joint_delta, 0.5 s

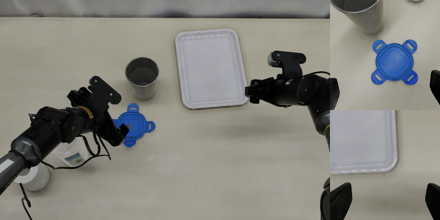R joints -3 100 -68 20 41 -16, 412 -257 146, 39 23 -89, 7 -97 -22, 80. L joints -24 89 -53 -11 26 27, 339 125 151, 44 -27 -86, -65 -75 -9, 99. Camera 16 -19 994, 37 1 -93, 3 -100 0

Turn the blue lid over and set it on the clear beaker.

R472671283561643455499 L485640417465529544500
